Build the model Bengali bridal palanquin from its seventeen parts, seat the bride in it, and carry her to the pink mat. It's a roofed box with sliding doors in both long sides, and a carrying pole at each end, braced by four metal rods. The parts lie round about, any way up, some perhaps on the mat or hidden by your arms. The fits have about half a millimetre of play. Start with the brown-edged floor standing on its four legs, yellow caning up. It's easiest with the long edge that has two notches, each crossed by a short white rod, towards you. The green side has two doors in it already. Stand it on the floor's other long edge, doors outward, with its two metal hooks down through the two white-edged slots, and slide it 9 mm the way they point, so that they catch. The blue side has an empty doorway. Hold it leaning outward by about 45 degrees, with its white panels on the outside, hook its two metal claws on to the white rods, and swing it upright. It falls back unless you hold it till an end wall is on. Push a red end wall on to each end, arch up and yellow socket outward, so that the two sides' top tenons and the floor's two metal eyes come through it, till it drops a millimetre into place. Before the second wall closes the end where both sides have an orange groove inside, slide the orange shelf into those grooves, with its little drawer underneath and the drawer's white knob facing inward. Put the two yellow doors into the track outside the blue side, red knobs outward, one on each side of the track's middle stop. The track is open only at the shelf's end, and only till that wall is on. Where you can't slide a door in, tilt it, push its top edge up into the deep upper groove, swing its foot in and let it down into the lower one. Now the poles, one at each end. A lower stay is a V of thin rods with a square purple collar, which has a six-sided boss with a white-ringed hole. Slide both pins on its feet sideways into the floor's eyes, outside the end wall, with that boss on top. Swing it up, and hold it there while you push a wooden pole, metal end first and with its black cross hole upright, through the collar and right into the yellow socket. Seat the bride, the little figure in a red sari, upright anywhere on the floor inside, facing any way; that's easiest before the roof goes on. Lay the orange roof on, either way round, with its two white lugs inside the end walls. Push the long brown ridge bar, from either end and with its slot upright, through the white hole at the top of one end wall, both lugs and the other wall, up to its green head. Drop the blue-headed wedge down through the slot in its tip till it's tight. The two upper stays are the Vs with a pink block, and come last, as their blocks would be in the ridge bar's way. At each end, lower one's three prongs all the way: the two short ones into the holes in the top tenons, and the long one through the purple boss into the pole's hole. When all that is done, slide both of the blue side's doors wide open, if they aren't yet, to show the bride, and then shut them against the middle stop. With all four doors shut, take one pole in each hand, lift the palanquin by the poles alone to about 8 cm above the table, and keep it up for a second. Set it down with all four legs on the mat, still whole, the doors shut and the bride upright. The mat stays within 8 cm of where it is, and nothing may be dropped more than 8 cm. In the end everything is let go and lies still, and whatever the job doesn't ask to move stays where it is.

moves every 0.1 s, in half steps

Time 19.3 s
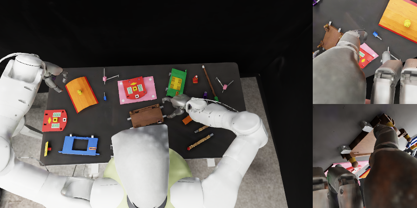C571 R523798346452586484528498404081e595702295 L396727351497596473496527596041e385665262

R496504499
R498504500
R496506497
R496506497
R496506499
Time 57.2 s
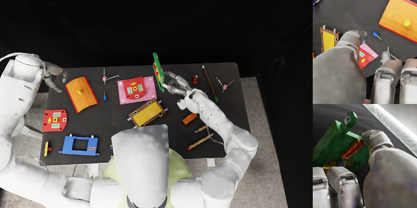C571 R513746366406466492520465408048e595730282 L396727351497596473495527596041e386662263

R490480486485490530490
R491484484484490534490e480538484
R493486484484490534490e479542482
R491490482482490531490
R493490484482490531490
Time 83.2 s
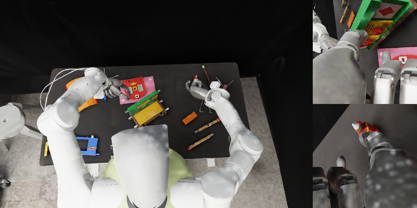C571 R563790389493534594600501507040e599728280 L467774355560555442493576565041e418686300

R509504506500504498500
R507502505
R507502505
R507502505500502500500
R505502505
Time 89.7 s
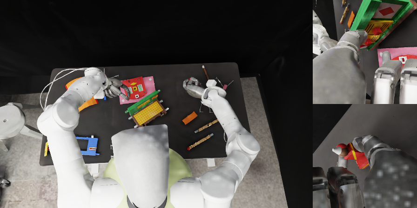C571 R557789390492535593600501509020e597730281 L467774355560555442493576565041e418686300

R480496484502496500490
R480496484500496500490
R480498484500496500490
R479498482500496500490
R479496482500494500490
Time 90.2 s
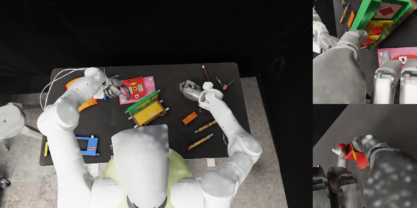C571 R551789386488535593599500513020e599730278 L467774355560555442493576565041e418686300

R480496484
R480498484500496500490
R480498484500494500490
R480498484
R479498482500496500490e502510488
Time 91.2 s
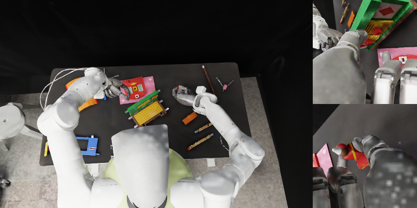C571 R539787377479535591597500522020e601731275 L467774355560555442493576565041e418686300

R480498484
R479498482500496500490
R479498482500494500490
R480498484
R478498484500496500490
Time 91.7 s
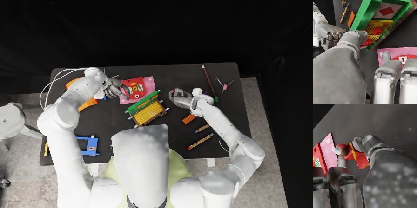C571 R533787372475535590596500527020e601731274 L467774355560555442493576565041e418686300

R479496482500494502490
R480496484
R480498484500496500490
R479498482500494500490
R479498482
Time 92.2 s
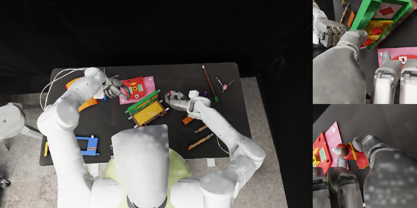C571 R528786367471535589595500531020e602732273 L467774355560555442493576565041e418686300

R478498484502496500490e497510491
R478498484502494500490e497510491
R477498482
R479496482500496500490
R480496484500494500490
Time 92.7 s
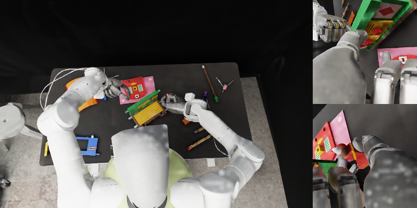C571 R522786363467534588594500535020e601733272 L467774355560555442493576565041e418686300

R480498484
R478498484500496502490
R478498484500494502490
R477496482500494500490
R477496482500494500490
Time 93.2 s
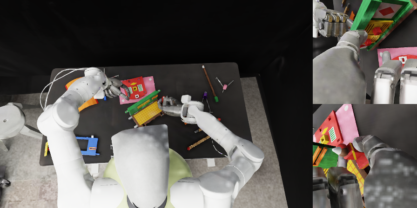C571 R516785358462534586592500540020e601733272 L467774355560555442493576565041e418686300

R478498484
R478498484500496500490
R478496484500494500490
R478496484
R477498482500494500490
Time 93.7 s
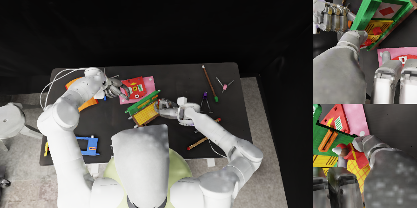C571 R510785354459534584590500544020e600734272 L467774355560555442493576565041e418686300

R477498482
R478496484500494502490
R478498484
R477498482500496500490
R477498482500494500490
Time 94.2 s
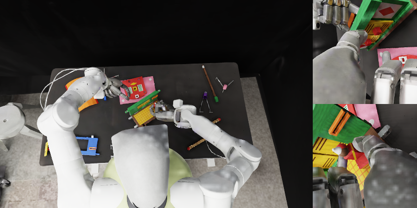C571 R505784350455534582588500548020e600735272 L467774355560555442493576565041e418686300

R480496484
R487498492
R489498492500496500490
R486498489
R484498489
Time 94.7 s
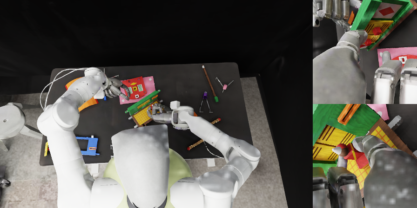C571 R501784346452534581586500551020e599736272 L467774355560555442493576565041e418686300

R486498489500496500490
R488498490
R489498492
R489498492500498500490
R491498492
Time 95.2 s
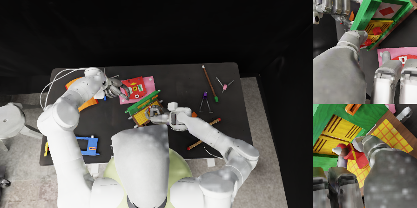C571 R498783344450535580585500553020e598736272 L467774355560555442493576565041e418686300

R491498494
R493500495500498502490
R493500495
R493498495
R492498497500498500490
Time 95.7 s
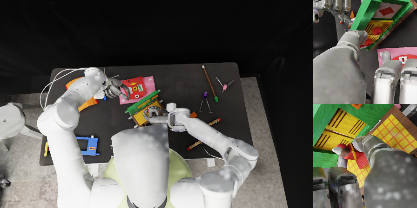C571 R496783342449534579584501554020e597737272 L467774355560555442493576565041e418686300

R494498497
R495498495
R495500495
R494500497500498500490
R494498497
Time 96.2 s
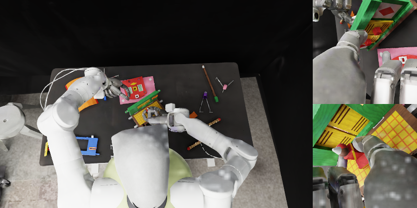C571 R494783341448534578583500555020e597737273 L467774355560555442493576565041e418686300

R495498495
R493500495
R495500495500498500490
R496498497
hold
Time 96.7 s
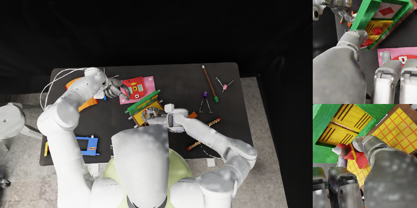C571 R493783340447534578583500556020e597737273 L467774355560555442493576565041e418686300

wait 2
R500502500
R500506500497498504490
R500508498
R500508498498498502490
R500506498
R500504500498498502490
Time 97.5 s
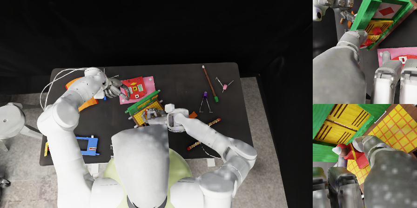C571 R493784340446535576582503557020e596738273 L467774355560555442493576565041e418686300

R500506500
R500506498497498504490
R500508498
R500506500
R500506500
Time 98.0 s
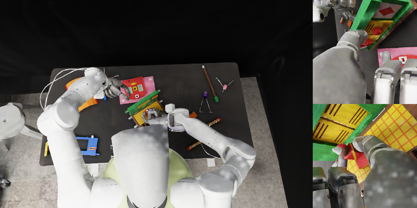C571 R493786340444535575581505558020e596738273 L467774355560555442493576565041e418686300

R500506500
R500508498
R500506500
R500506500
R500506500
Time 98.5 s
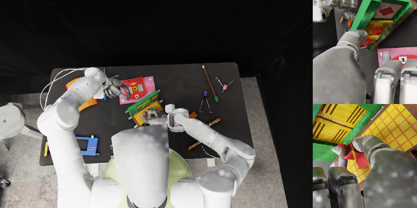C571 R493787340444535575581505558020e595738273 L467774355560555442493576565041e418686300

R500500500
hold
hold
hold
hold
R502504500
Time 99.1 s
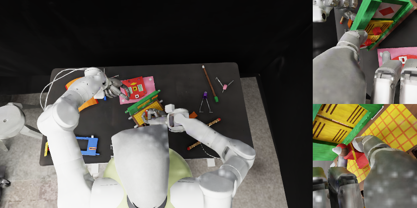C571 R493787340444535575581505558020e595738273 L467774355560555442493576565041e418686300

R502506500
R502508500
R500500500
hold
R500500500
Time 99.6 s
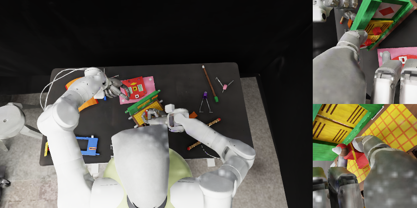C571 R493787340444535575581505558020e595738273 L467774355560555442493576565041e418686300

hold
hold
R502500500500500502519
R502500498500500502519
R502500498500500500514
hold
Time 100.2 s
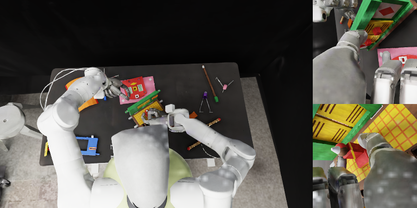C571 R493787340444535575581506558034e596738273 L467774355560555442493576565041e418685299

hold
hold
R503492496 L491502492
R508488491 L482504485504502501500
R510488492 L479506482508502501500
R510488492 L481506482508502503500
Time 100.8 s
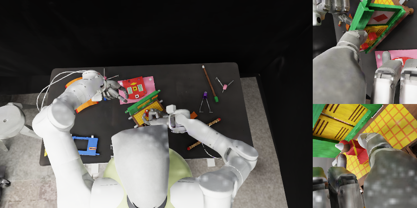C571 R495785338443535575581506559034e598737272 L463775351559557443493574567041e415683298

R510488492 L479504482506502503500
R510488492 L479504482506502501500
R508486491 L479504482508502501500
R507488493 L482504485508502503500
R509492497502500498500 L482504485506502503500
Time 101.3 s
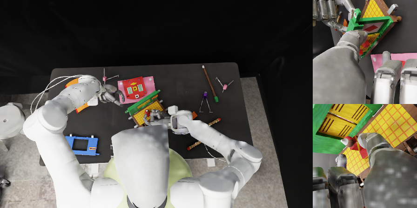C571 R497782336443535575581505559034e601735270 L458776347556562445493569572041e410680295

R510494502505498497500 L479504482506502501500
R512492502507498495500 L479504482506500501500
R510490500507496495500 L479506482508500503500
R510492502505496495500 L479506482508502503500
R510492502505498497500 L479504482506502503500
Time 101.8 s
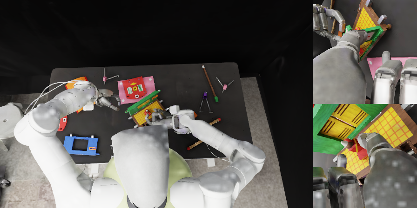C571 R499780336443533575579499561034e603733270 L453777342554566448493565576041e405677291

R510492502507498497500 L481504482506502501500
R510494502507498497500 L482504485506502501500
R509496504505496495500 L480504484506502503500
R509496504507496495500 L479504482508502503500
R509496506507496495500 L479506482508502501500
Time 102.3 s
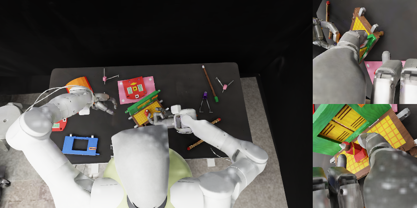C571 R502778337442531575577492563034e604731270 L448779337551571452493560580041e400675287

R507496505507496495500 L481506482506502501500
R507496505507496495500 L481504482506502503500
R509496504507496495500 L479504482508502503500
R509496504507496495500 L479506482508502501500
R508498503507498495500 L483504483
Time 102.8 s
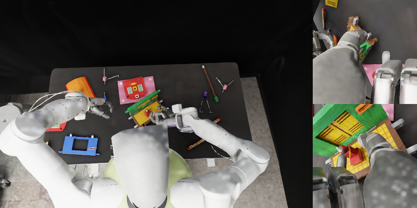C571 R504777339441529576575484564034e605730270 L442780332549574455494555583041e396674283

R507498505507498495500 L483504483506500503500
R509496506507496495500 L481504482508502503500
R509496506507496495500 L479504482506502501500
R507498505507496495500 L479506482506502501500
R508496503507496495500e505484507 L479506482508502503500
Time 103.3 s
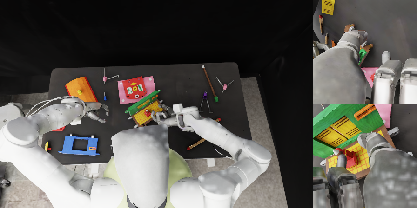C571 R506776340440527575572476565034e606728270 L437782327547578458494550587041e392673278

R509496504507496495500e507482507 L481504482508502503500
R509496506507496493500 L481504482506502503500
R507498505505498495500 L483504483506502501500
R507498505505498495500 L483504483506500501500
R509496506507496495500 L481506482506500501500
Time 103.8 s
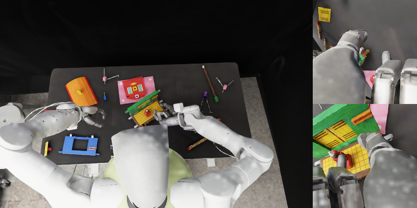C571 R508775342439525575569469566034e607725271 L432783322544581462494545589041e389672273

R509496504507496495500 L479506482508502503500
R509498504507496495500 L479504482508502503500
R507498505507496495500 L479504482506502503500
R509496506507496495500 L481506482506502501500
R509496504507496495500 L481506482508502501500
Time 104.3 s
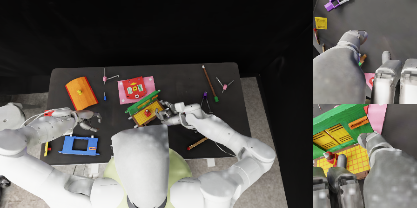C571 R511774343438523575565461566034e608724271 L427785317542585467495539592041e385672268

R508498503505496495500e505484507 L483504483506502501500
R508498503505496495500e505482509 L482504485506502503495
R509494508507498495500 L481504482508502503495
R509496506509496495500 L481504482508502501500
R507496505509496495500 L481504482506502501500
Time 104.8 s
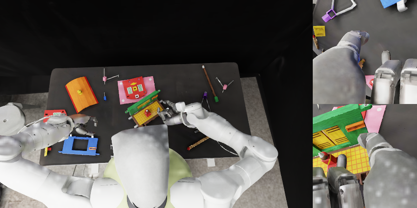C571 R513773344436521574560454565034e609721272 L422786313539587471496533594036e383671263

R507496505507498495500 L481506482506502503500
R509496506507496495500 L481506482508502503500
R509498506507496493500 L479504480508502501500
R508498503505498495500 L483504483
R508496503505496495500 L484504485506502501500
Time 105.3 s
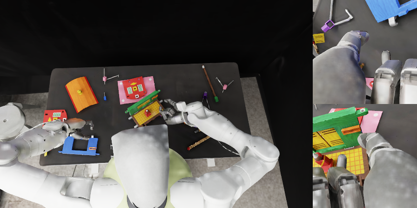C571 R515772346435520574556447564034e610719272 L416787308537590475498527596036e381671259

R509496506507496495500 L481506482508502503500
R509498506507496495500 L481506482506502503500
R509498506507496495500e503484505 L481504482506502503500
R509496504507496495500e505482507 L481504480508502501500
R509496506507498495500 L481504482508502501500
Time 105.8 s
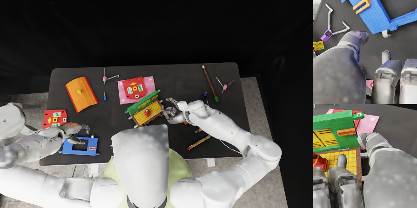C571 R517771347434518572551441562034e611717273 L412789303534592480499522598036e380670257

R507496505507498495500 L481506482506502503500e505492507
R507496505507496495500 L483504483506502503500e508490512
R507496505507496495500 L481504480506502501500
R509498506507496495500 L481506482506502501500
R509498504507496495500 L481506482506502503500
